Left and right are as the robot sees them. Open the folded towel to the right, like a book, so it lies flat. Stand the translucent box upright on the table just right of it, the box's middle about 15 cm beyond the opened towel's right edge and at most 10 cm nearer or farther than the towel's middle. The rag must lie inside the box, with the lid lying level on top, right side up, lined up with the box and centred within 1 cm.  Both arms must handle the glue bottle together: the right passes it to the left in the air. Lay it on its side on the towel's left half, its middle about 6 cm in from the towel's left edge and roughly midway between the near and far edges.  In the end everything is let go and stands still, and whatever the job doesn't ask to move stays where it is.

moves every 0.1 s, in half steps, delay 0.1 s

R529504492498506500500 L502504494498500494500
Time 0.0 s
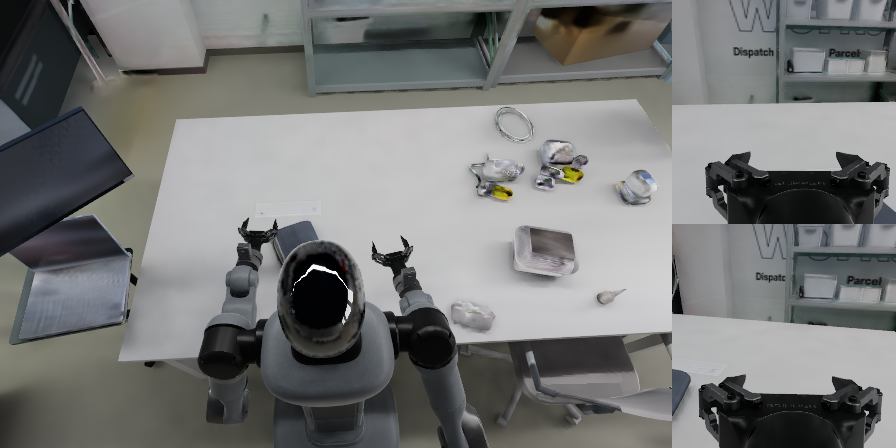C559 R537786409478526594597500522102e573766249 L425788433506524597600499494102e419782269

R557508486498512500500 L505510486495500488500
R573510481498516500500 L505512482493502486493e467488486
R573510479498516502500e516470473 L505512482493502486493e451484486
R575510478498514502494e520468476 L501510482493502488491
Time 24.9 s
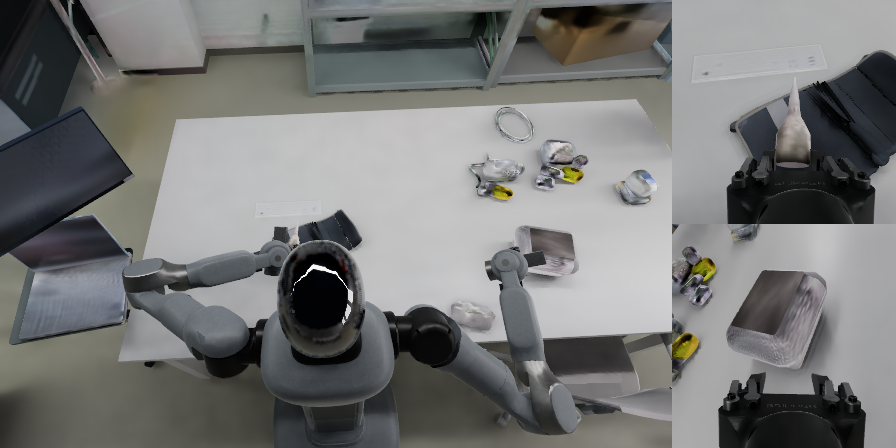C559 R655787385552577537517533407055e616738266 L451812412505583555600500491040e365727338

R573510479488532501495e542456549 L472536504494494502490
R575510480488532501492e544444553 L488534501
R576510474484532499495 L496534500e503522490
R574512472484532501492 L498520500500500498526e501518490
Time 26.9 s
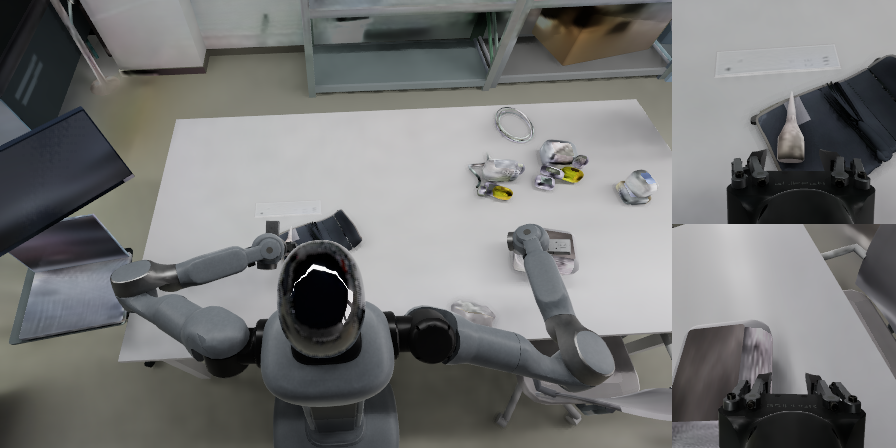C559 R680790377559581503479519404041e630714286 L446802408502586551600500495065e362723335

L498484500
Re504482504 L498490502
Re502484504 L498496502
L496498502
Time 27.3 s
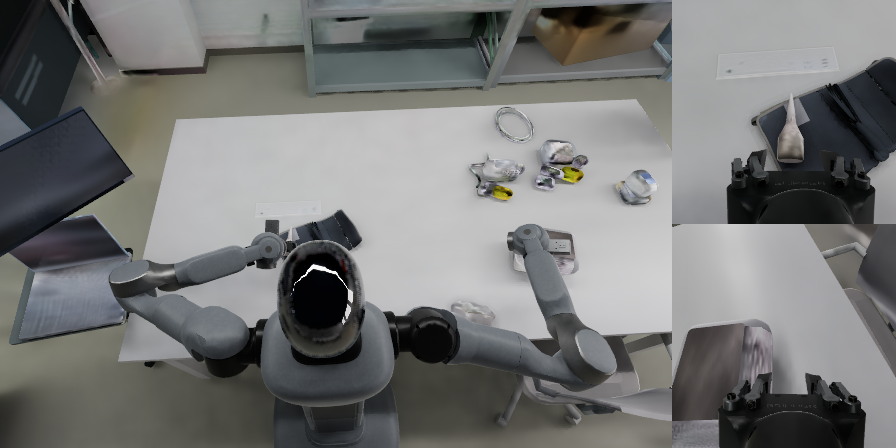C559 R680790377559581503479519404041e630713286 L446800408502586552600500495065e361722334

L496498502
L496498502
hold
hold
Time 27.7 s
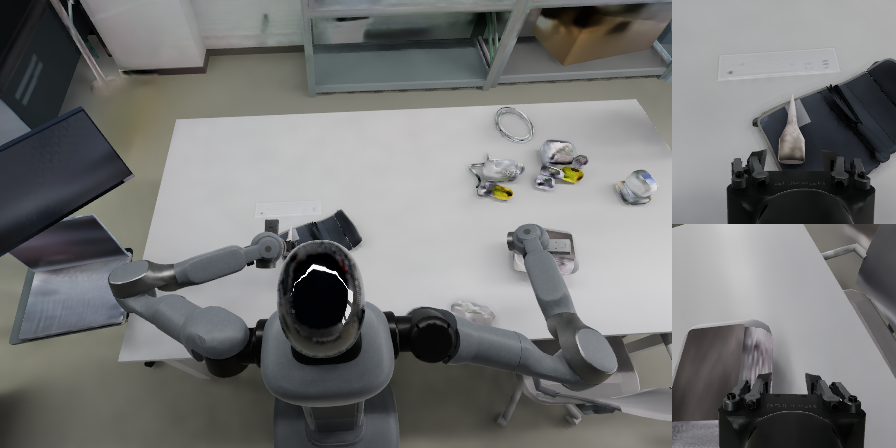C559 R680790377559581503479519404041e631712286 L445799408502586552600501495065e361722334

hold
hold
R510524501
R522546500
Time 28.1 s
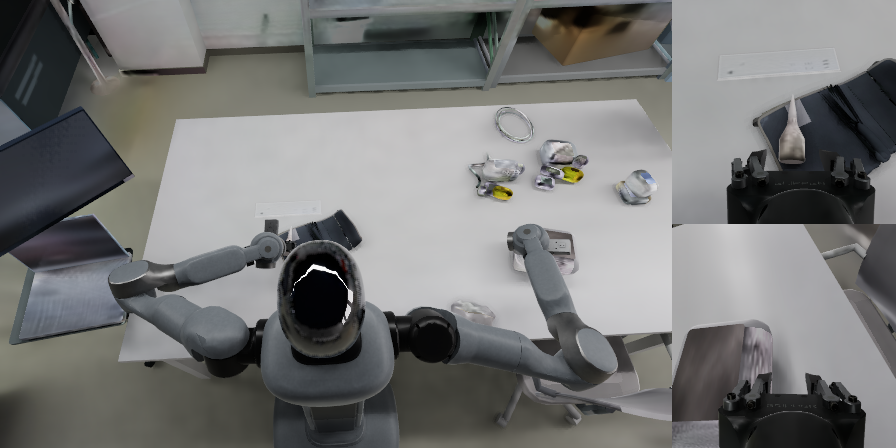C559 R680791378559581503479519404041e631712286 L445799408502586552600500495065e361722334

R529560492
R532560494496498500500
R528552502
R529546508
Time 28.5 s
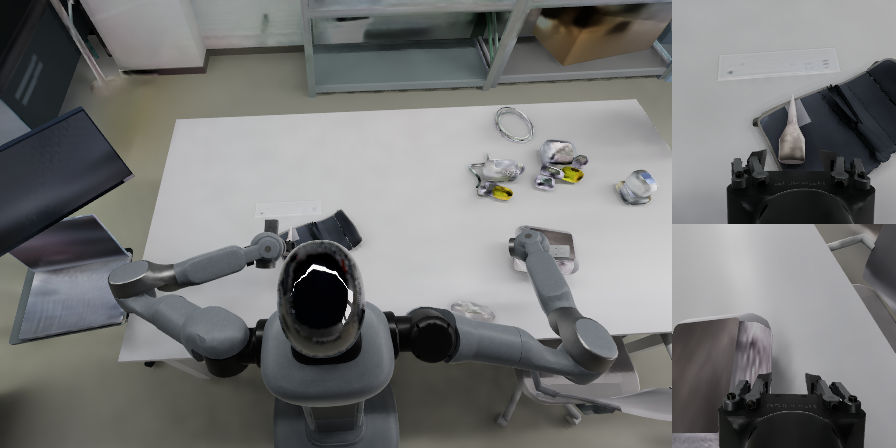C559 R685802379558581504480519404041e632709291 L445799408502586552600500495065e361722334

R522524522
R518504533
R513496543
R513496541
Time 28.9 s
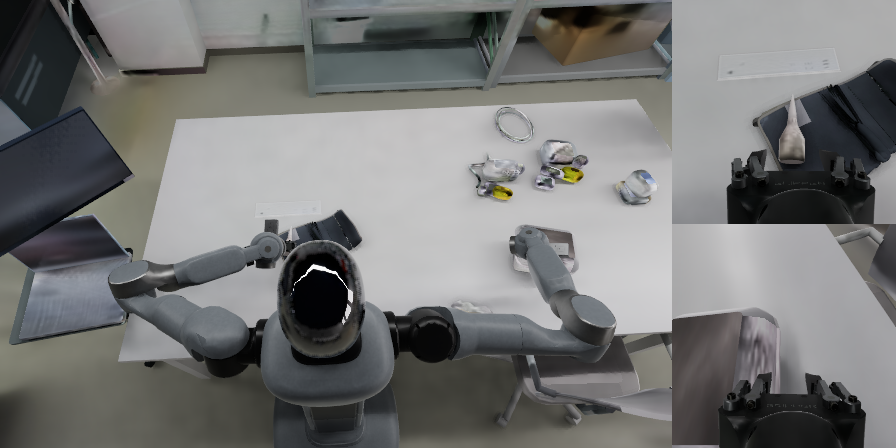C559 R688806384558582504480519404041e632702302 L445799408502586552600500495065e361722334

R515500535
R515500537
R515500537
R509502539
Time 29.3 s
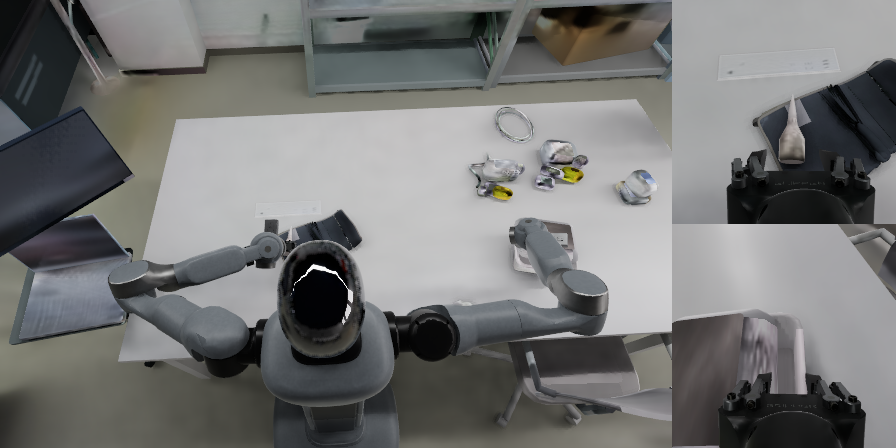C559 R690806392558581503480519404041e631697314 L445799408502586552600500495065e361722334

R506502528
R503502516
R497502480
R491502453
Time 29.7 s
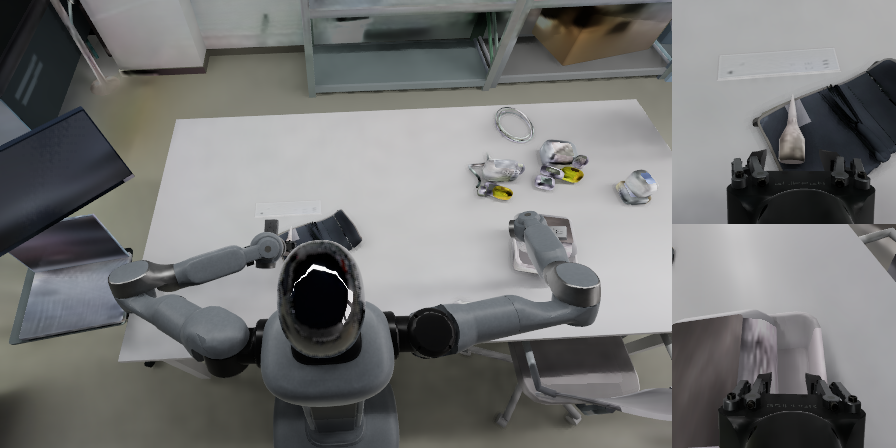C559 R692806397559581504480519404041e631699318 L445799408502586552600500495065e361722334

R490512443
R488520451
R492514473
R499522488
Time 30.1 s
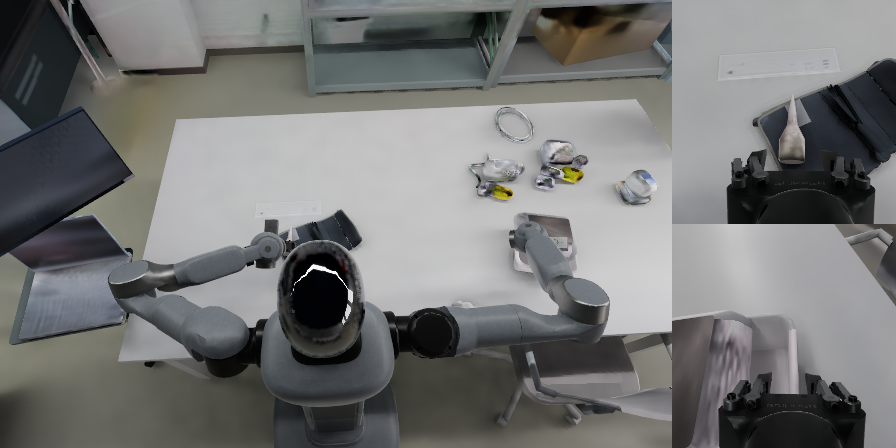C559 R690808388559581503480518404041e632700310 L445799408502586552600500495065e361722334

R506528502
R508532495
R508518495
R506514496
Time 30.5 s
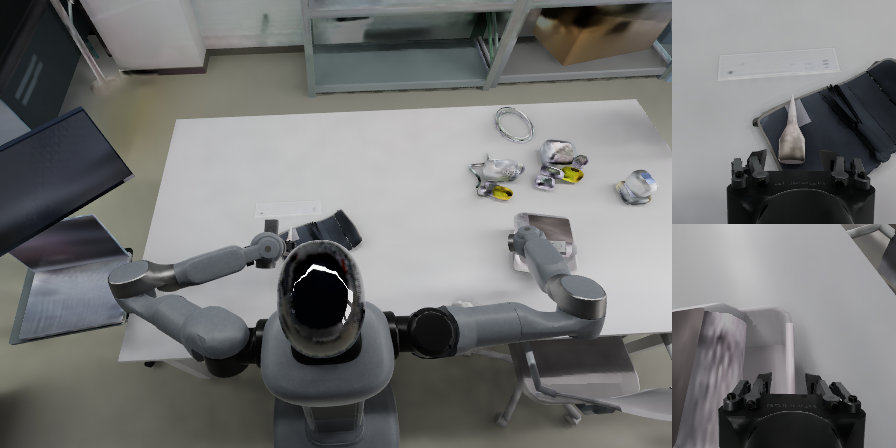C559 R691812388558581504480519404041e632700312 L445799408502586552600500495065e361722334

R504516498
R504516498
R504516500
R504516500
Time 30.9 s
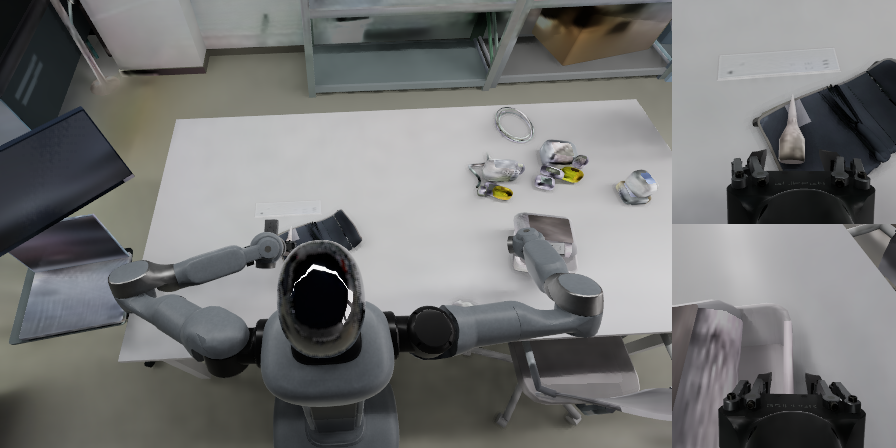C559 R692815388559581503480518404041e632701314 L445799408502586552600500495065e361722334

R502516500
R502512500
R500506500500500500460
R498502500500500500460
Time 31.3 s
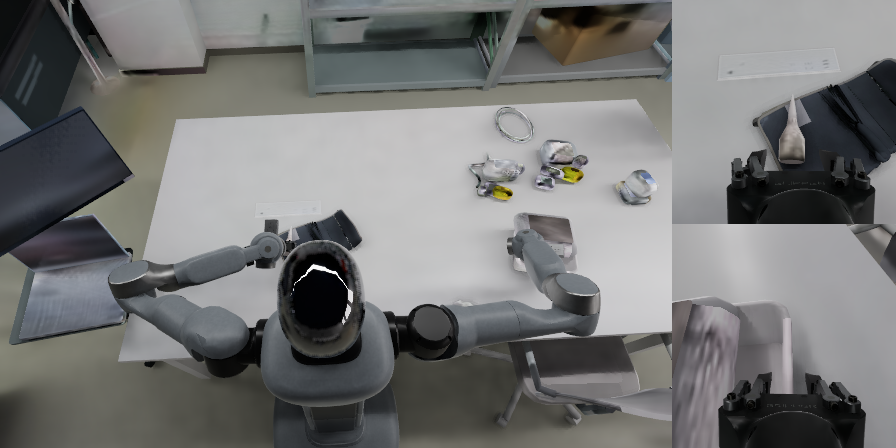C559 R692818388559581503480518404035e631703314 L445799408502586552600500495065e361722334

R498500500500500500471
R498502500500500500489
R498502500500500500489
R498500498500500500489
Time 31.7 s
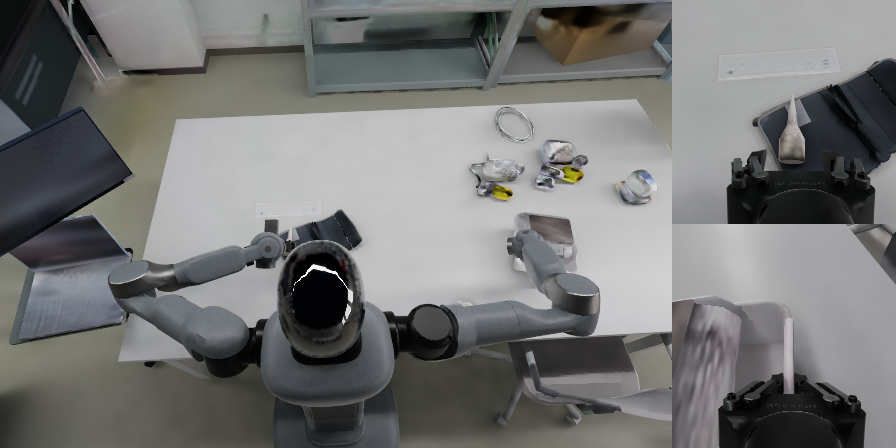C559 R693818388559581503480519404012e631703314 L445799408502586552600500495065e361722334

hold
hold
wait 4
R500480500 L514500501499498492500
R500460500 L528502500501498484500
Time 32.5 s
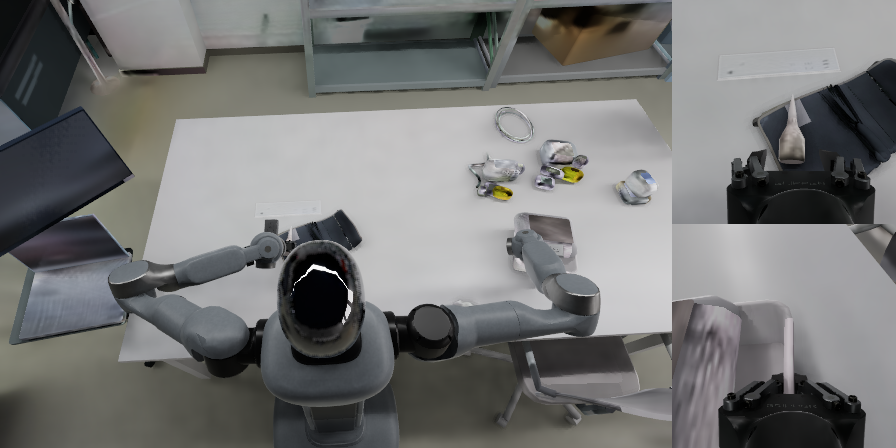C559 R692817387559581503480518404012e632703314 L446799408503586552600499495065e361722334

R487452517502490500490 L532502500503496480500
R470454528504480500490 L530502498503496480500
R448466536502472502490 L532500500503496480500
R441474540502468502490 L530500500503496480500
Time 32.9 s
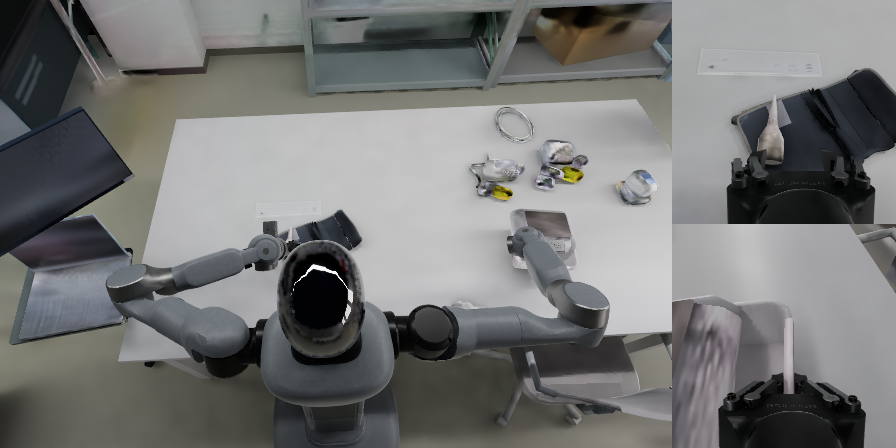C559 R688810389558581508489517402012e632701307 L453799408514584553599485497065e360723331

R437476543502466502490 L532502500501498480500
R437476543502464500490 L530502500501498480500
R437474543504464500490 L530502502503496480500
R435476543504466502490 L528502500503496480500
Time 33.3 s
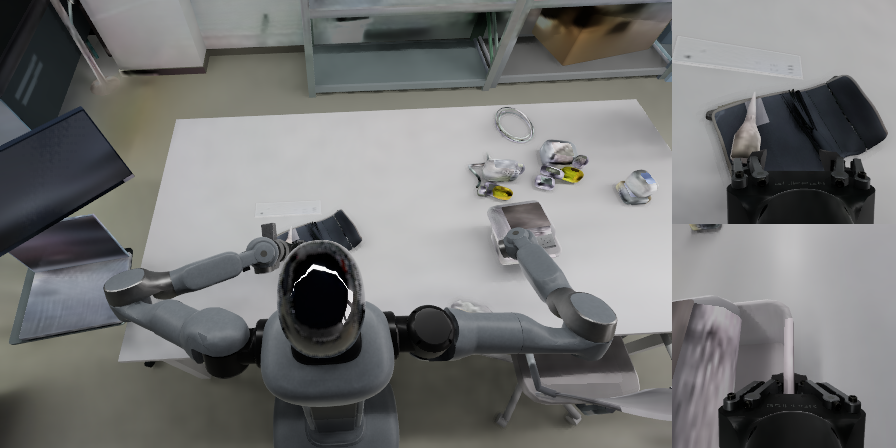C559 R675806397554581522514517402012e633701301 L460799408525580555596471498065e359724328

R437474543502466502490 L530502498501496480500
R439474545502464500490 L528502502501496480500
R439474545504464500490 L530502502503496480505
R439474541504466500490e499512480 L528504500503496480505
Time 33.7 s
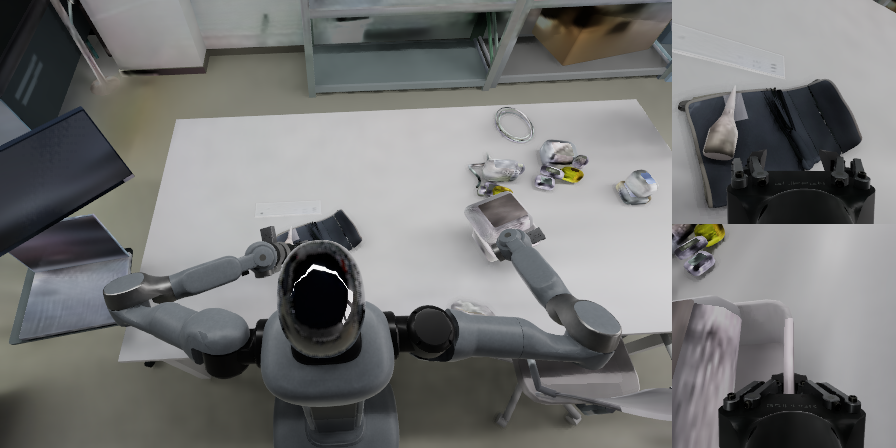C559 R662802404546582534538517409012e633701296 L467799408536574556590457500066e358725326

R437474543502466500490e499514484 L530504498501496480500
R435478545502466502490 L528504500501496482500
R437480545504464502490 L530502502503496480500e503524488
R439484541502464500490 L532502502503496480500e505526486
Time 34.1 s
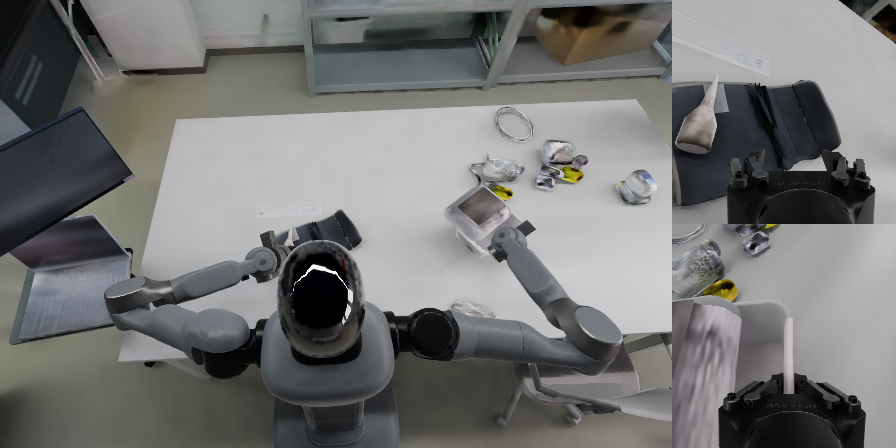C559 R649799412536582545559517421012e632703294 L473799407545568558583444501070e358728324

R439484541502466500490 L530506500501496480500
R435484545504464500490 L530502502501496480500
R435486545504464500490 L528504502501496480500
R435490543502464500490 L530502502503496480500
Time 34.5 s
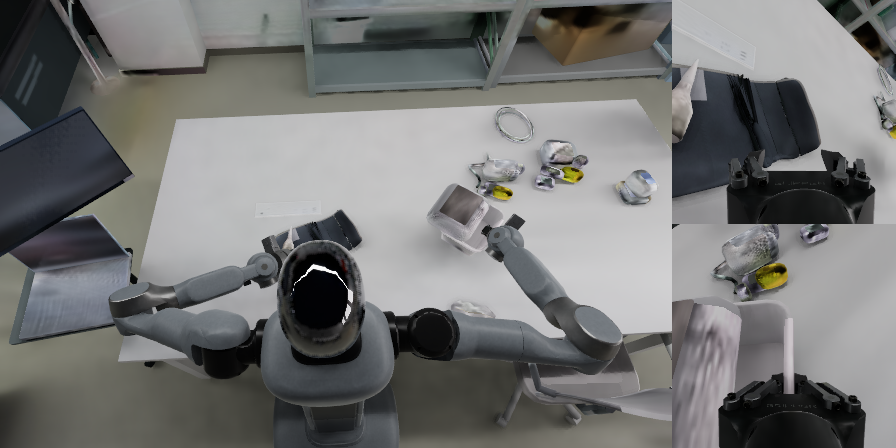C559 R636797419523581553577518439012e632703295 L480800407553560560574432502070e359732322

R435492543500464500490 L530504502503496480500
R439496543500464500490 L532506500501498480500
R441498542502464500490 L530506500501496480500
R441502540502466500490 L528506502501496480500
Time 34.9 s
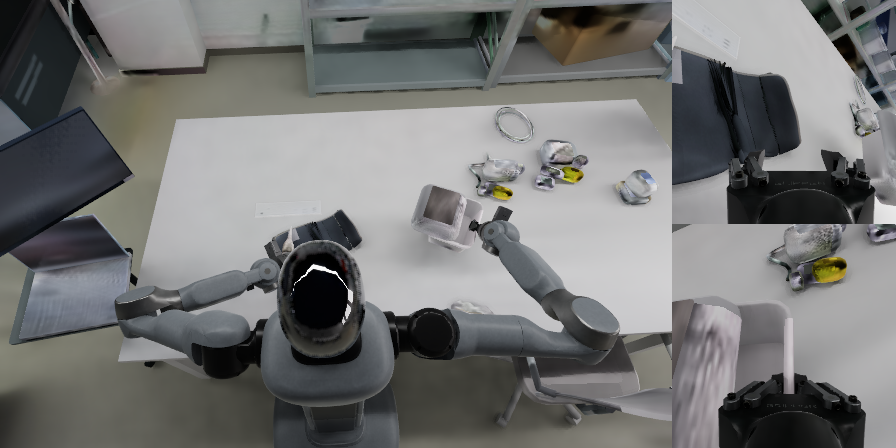C559 R622797427508581558591518462012e633702300 L487799407560550562563422502070e361736321

R441506536500466500490 L532506500501496480500
R441508538500464500490 L528506502503496480500
R443510538500464500490 L530506500501496480500
R443514538500466498490 L528508502501496482500
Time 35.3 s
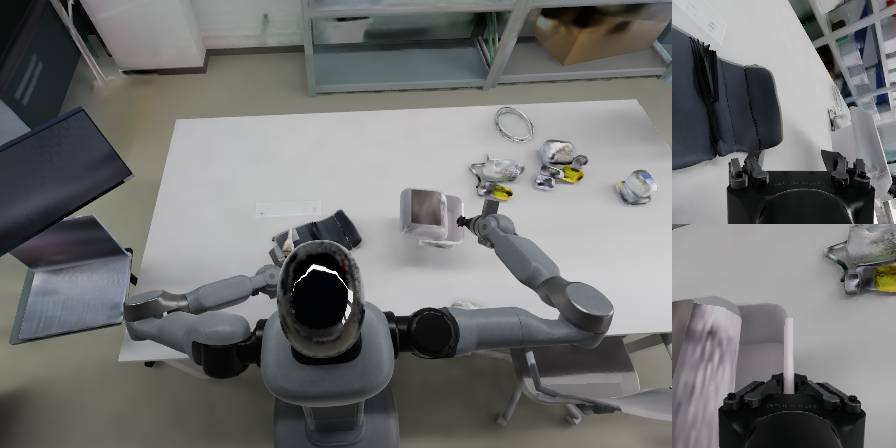C559 R608798434492581558597519487012e632700309 L493799407566539564550413502070e364742321

R443516538500466498490 L530504502503496480500e521540490
R441518538500466500490 L528506502501496480500e523542486
R444520536500466500490 L528508502501496480500
R445520538502466500490 L530504504503496480500
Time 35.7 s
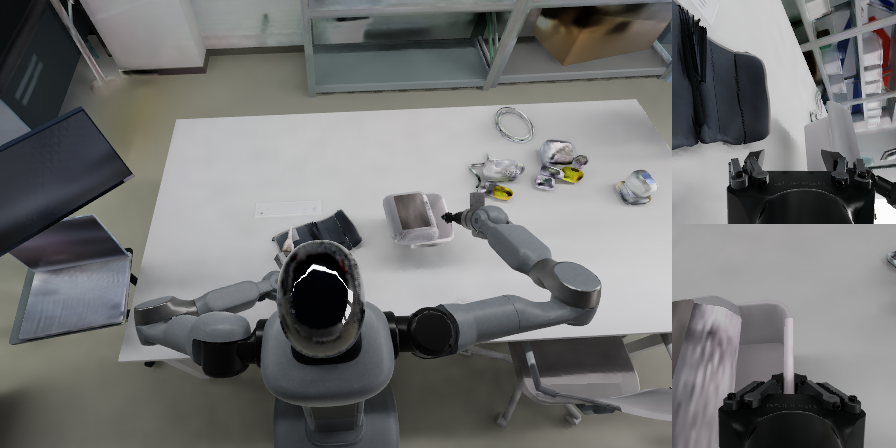C559 R595801440478581554597519512012e630699321 L500799407570528566537407501070e368749319

R445520540502468500490e472482580 L528506502501496482500
R445520538500468498490e466482587 L528506502501496482500
R447516540500466496490 L528504504501496480500
R445514544502466500490 L528508502501496480500
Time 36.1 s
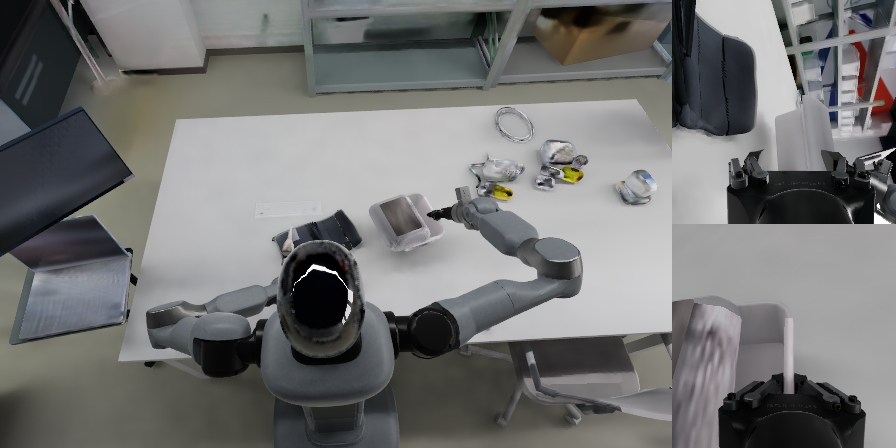C559 R582806446465581547592519535012e625697337 L507799407572517568523403500070e373756318

R445520540502466500490 L528508504503496480500
R451522538500468498490 L528508502501496482500
R472512528500480498490 L516510503499498490500
R476510526502484498490 L512506503501498490500
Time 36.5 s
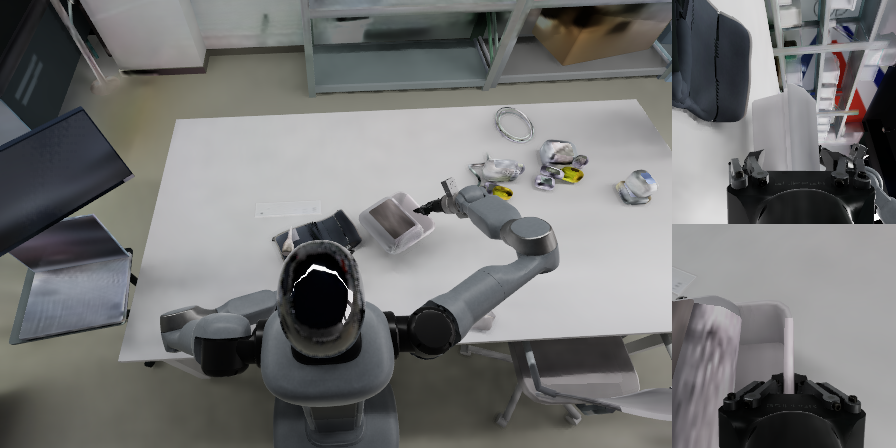C559 R570810452455581537581519556012e616697351 L513799406572506569509400500070e380763317

R474512522502480500490 L514504503501498488500
R466512523500480500490e456504551 L518508499499498490500
R484508521500488500490e465498541 L510506503500498494500e519518489
R493512515502494498490 L504502504e511512491
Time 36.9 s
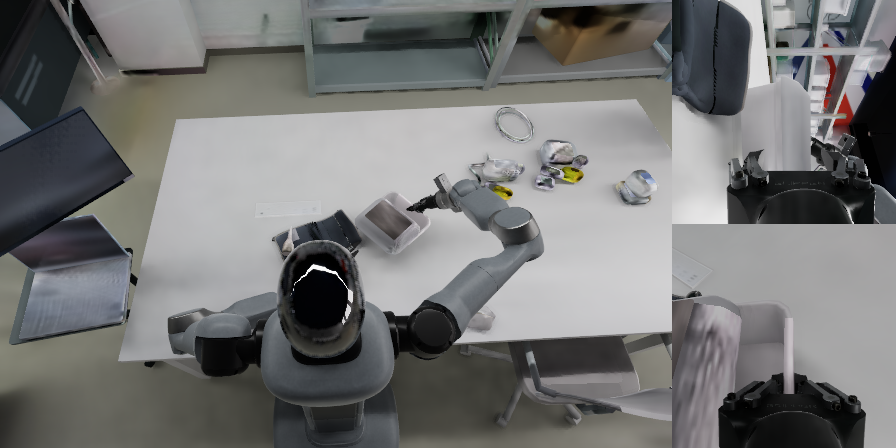C559 R564812456451581531573519565012e610699359 L516800407572501570502400499070e383766317

R499514512
R496518504
R498508506
R498506506
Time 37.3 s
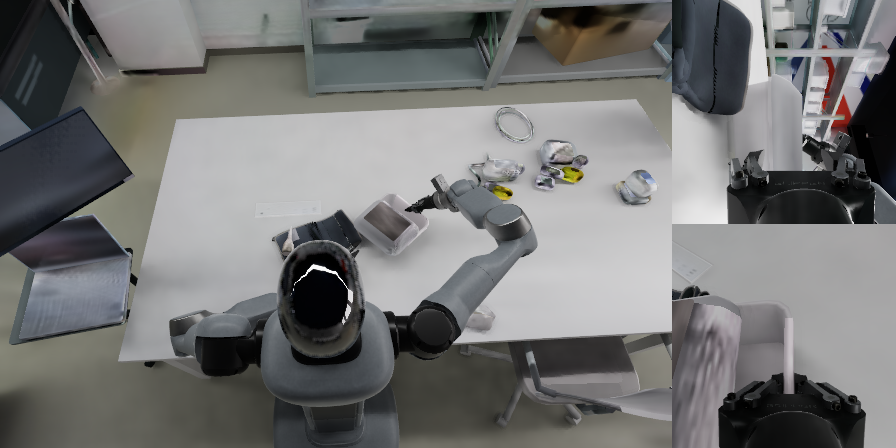C559 R564815456451581531572518567012e607700362 L516800407571500570501400499070e384767316

R498508506e485498515
R498512506e483500517
R502512506
R504506506
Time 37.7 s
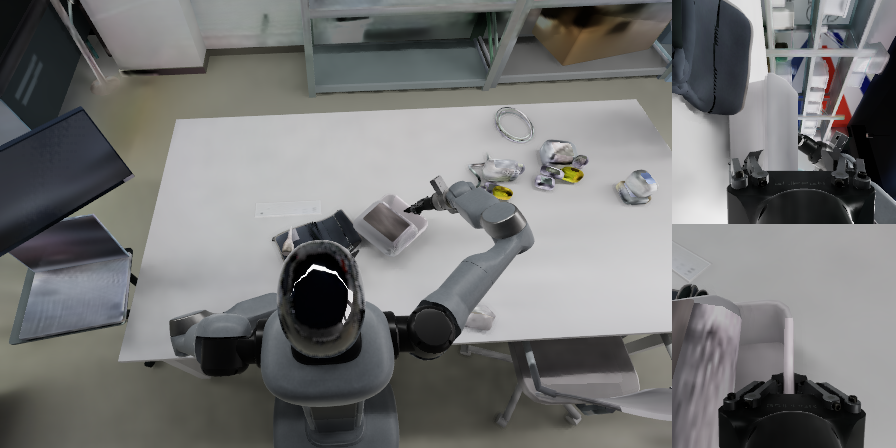C559 R563817457450581531572518567012e605700364 L516800407571500570501400499070e385768316

R504504502500498500529
R504504500500498500529
R504504500500500498525
R502502500500500498508
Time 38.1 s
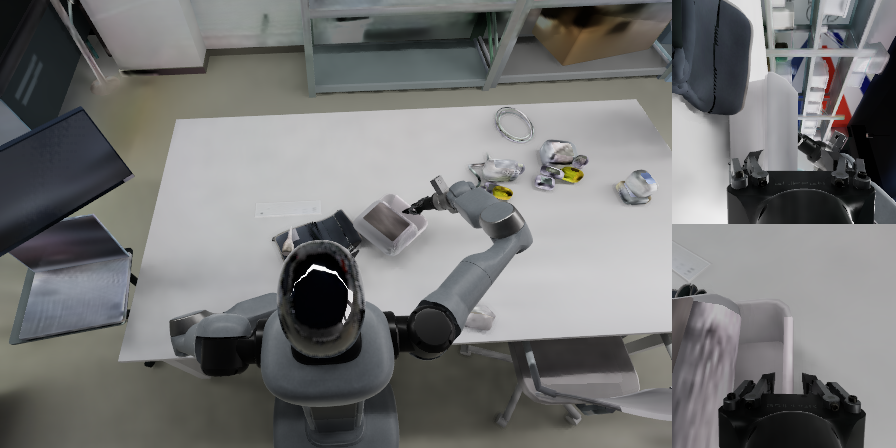C559 R563818457450581531572518567036e605701364 L516800407571500570501400499070e385768316

hold
hold
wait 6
R515476491 L511504513
R529450482 L522508526
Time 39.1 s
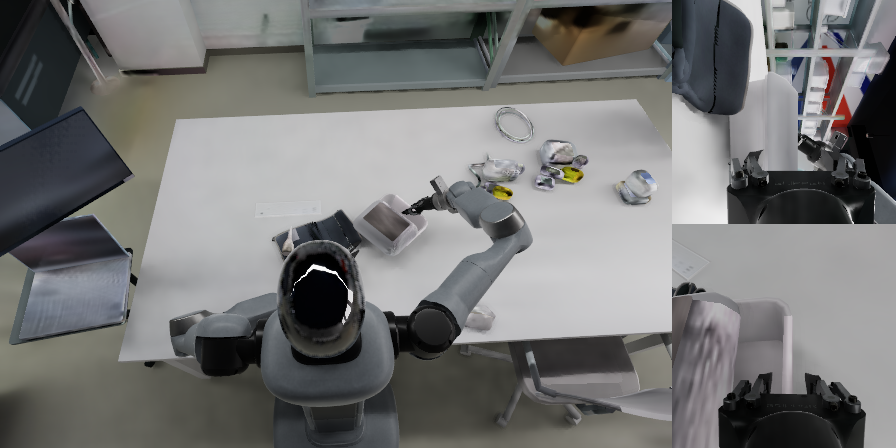C559 R564818457451581531572518567040e606700364 L516800407571500570501400499070e385768316

R537438479 L528508532
R534444467500498502510 L527510534
R533448457500496502510 L529512536
R529458462500498500508 L524510532
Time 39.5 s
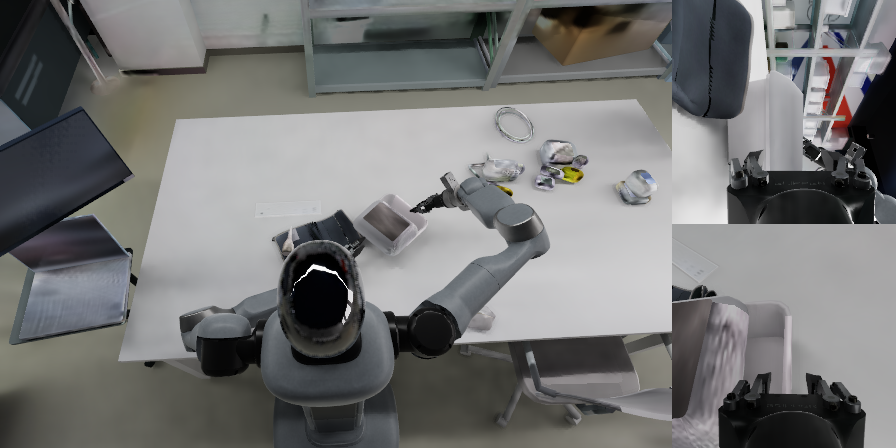C559 R571807452450581530571518568045e612693357 L522802413571500570501400499070e391770320

R525460460502496500514 L522508528
R524460450502492500513 L524506530
R530458446502494500521 L528502530
R528458448502494500515 L528502528e535514509
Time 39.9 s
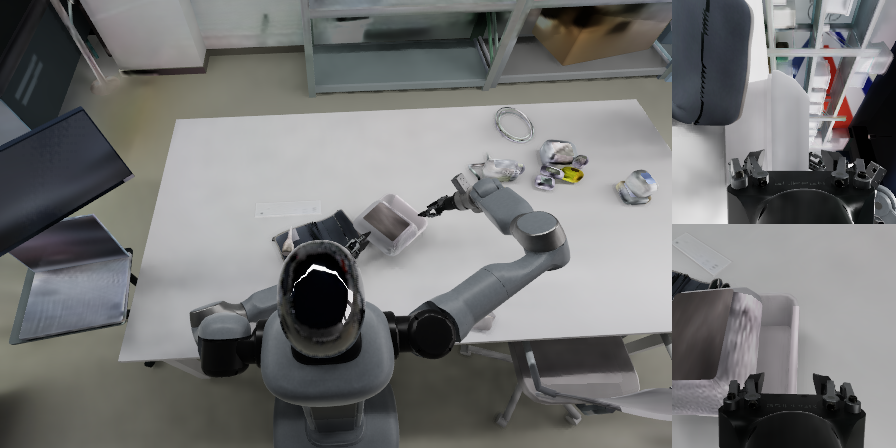C559 R577799443450582529568516571062e618688347 L527803419571500570501400499070e397772324

R526460444502492500522 L526504526e533512508
R528462444502492500515 L526502526
R530468442500494500523 L526504526
R530472442502494500516 L526500528
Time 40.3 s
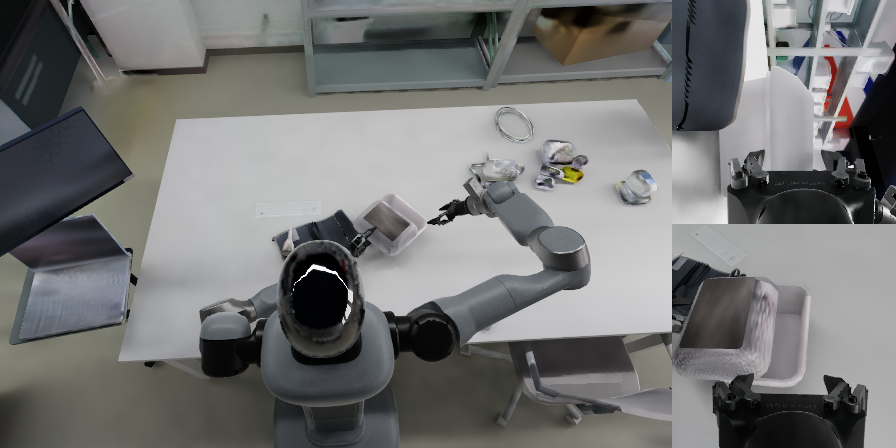C559 R584791432450582527565514575087e625686334 L533803425571500570501400499070e404774327

R532480440502492500512 L515502517500500500460
R532486438502492500505 L502502506500500500460
R532492440502492498500 L498502500500500500460
R530496440502492500500 L500502500500500500460
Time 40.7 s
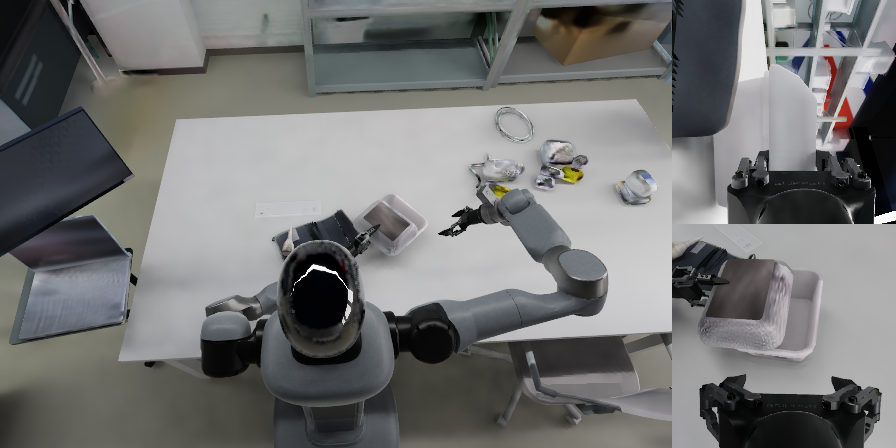C559 R592788419451583525560512579101e630689319 L536803428571500570501400499050e407775329

R530502440504492500500 L496482496500500500460
R532506440504492500500 L494462494500500500460
R528508440502492502500 L476462476
R528508444504492502500 L461470459
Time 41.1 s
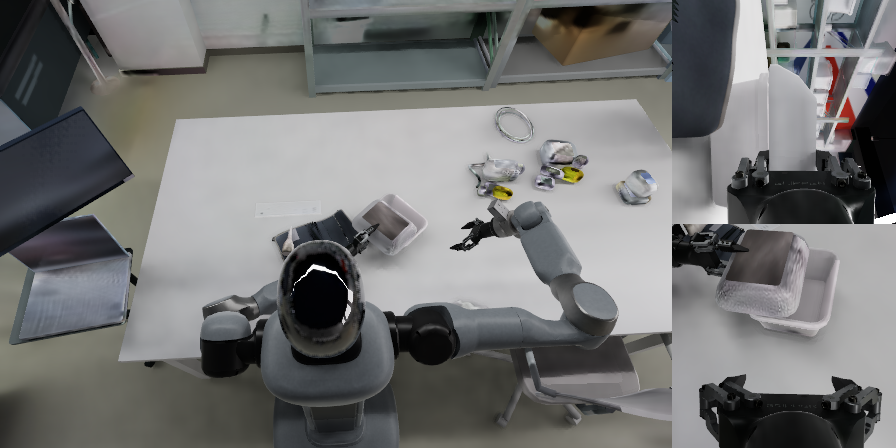C559 R599790406451584522555510583102e632700305 L534800427571501570502400499050e404774328

R530506446504494502500 L450488448
R530506446504494502500 L454486445
R532508446504492500500 L456482445e452490451
R532510442504492500500 L454484445e452488447
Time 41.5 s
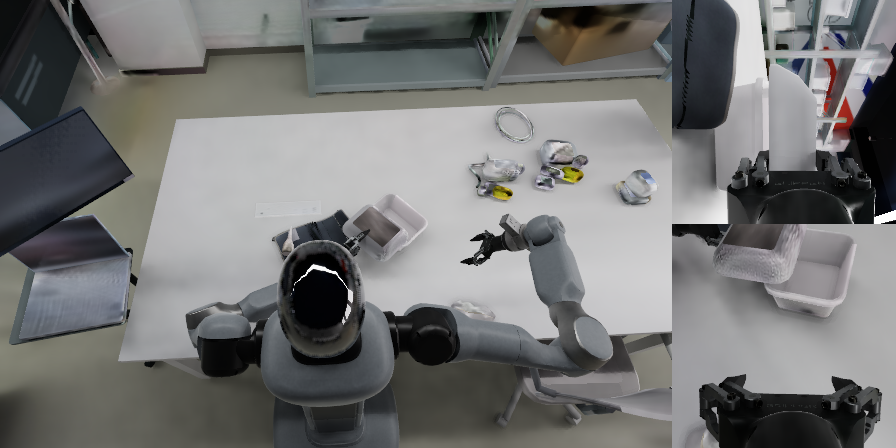C559 R607792394451585520550509586102e631714292 L524798418571501571502400499050e393771321

R532510440504492500500 L454484447
R534512439502492498500 L454482449
R534512439502492498500e493496458 L452482449
R536512439502492498500e493486460 L452484449
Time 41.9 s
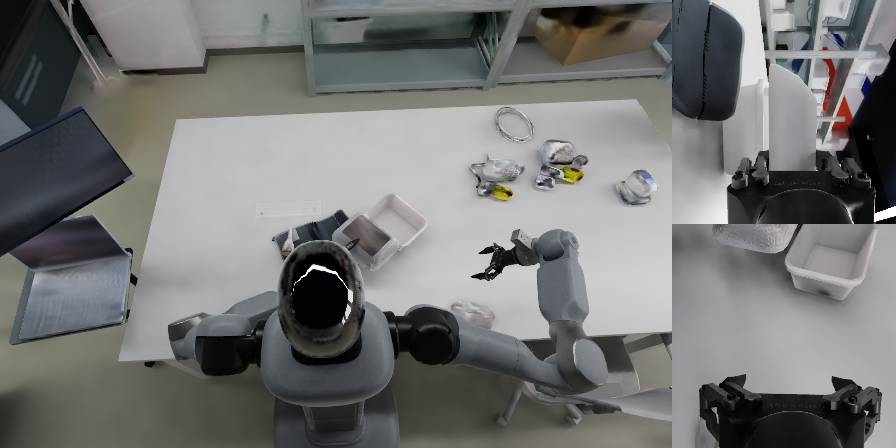C559 R613794382451585518544506589102e628720283 L514796408571501570502400500050e384768312

R539516435502492498500 L474486468
R539516433502492498500 L495490488
R539514435502494498500e493484462 L504490498
R538512439502494498500e496472468 L502494498
